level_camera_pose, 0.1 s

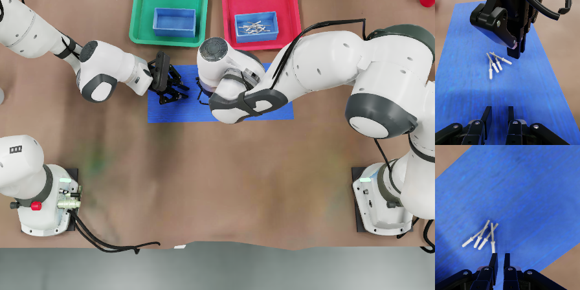R -21 1223 436, 0 100 -2, 80 -1 -60, 12. L -126 1240 472, 69 72 -7, -11 0 -99, 24. Camera 1257, -1 97 23, 100 1 0
R495806359500600498580499440012 L469810368569572493489500401024

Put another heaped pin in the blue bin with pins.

R493809361500600501580500439013
